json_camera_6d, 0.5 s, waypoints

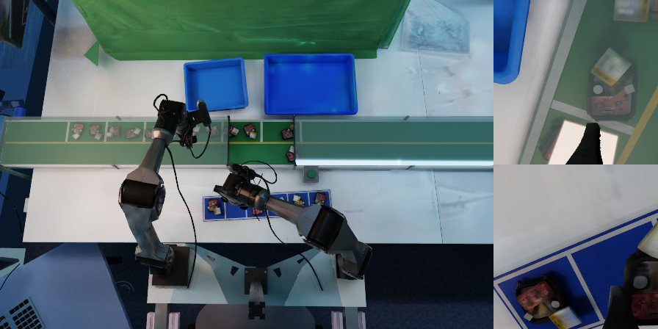R -30 113 1164, 1 24 97, 93 34 -10, 36. L -197 -105 1204, 2 19 98, 32 93 -19, 60. Camera 1231, -2 -24 -97
{"right": {"position": [-0.030, 0.113, 1.164], "rotation": [0.356, -0.909, 0.219, 0.935, 0.342, -0.098], "gripper": 0.036}, "left": {"position": [-0.197, -0.105, 1.204], "rotation": [0.949, -0.313, 0.039, 0.315, 0.931, -0.186], "gripper": 0.060}}

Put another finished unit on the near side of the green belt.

{"right": {"position": [0.000, 0.031, 1.167], "rotation": [0.574, -0.796, 0.190, 0.818, 0.567, -0.097], "gripper": 0.007}, "left": {"position": [-0.197, -0.105, 1.204], "rotation": [0.949, -0.312, 0.038, 0.314, 0.932, -0.183], "gripper": 0.061}}
